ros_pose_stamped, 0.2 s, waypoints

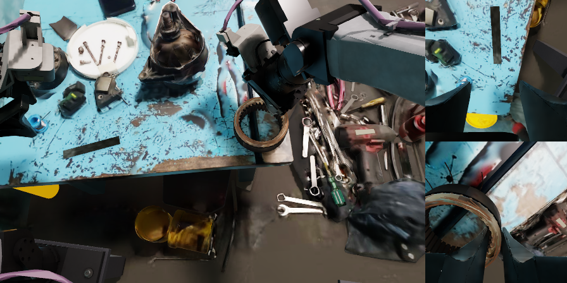R 343 -69 33, 22 29 -93, 82 -57 2, 16. L 224 318 158, 13 -40 -91, -94 -34 1, 57. Camera 54 -17 562, 35 10 -93, 12 -99 -6
right_pose: {position: {x: 0.3432, y: -0.0685, z: 0.0328}, orientation: {x: -0.870, y: -0.456, z: -0.169, w: 0.077}}
right_gripper: {position: 0.0163}
left_pose: {position: {x: 0.2244, y: 0.3182, z: 0.1583}, orientation: {x: 0.800, y: -0.561, z: 0.171, w: 0.128}}
left_gripper: {position: 0.0568}

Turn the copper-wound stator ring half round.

right_pose: {position: {x: 0.3548, y: -0.0470, z: 0.0356}, orientation: {x: -0.792, y: -0.575, z: -0.166, w: 0.124}}
right_gripper: {position: 0.0000}
left_pose: {position: {x: 0.2243, y: 0.3183, z: 0.1583}, orientation: {x: 0.800, y: -0.561, z: 0.171, w: 0.128}}
left_gripper: {position: 0.0577}
